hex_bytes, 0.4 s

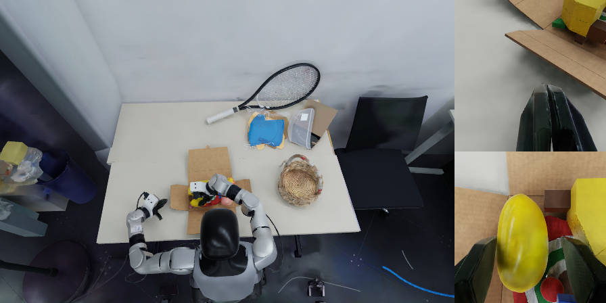R -141 1127 395, -56 80 -21, -10 18 98, 49. L -299 1129 396, 59 46 66, 74 2 -68, 0. Camera 1174, -1 86 50, 100 1 0

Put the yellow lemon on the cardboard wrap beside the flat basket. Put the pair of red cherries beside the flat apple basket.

8017FF8067F780080C63D7EF8098027F67F97F6FFF
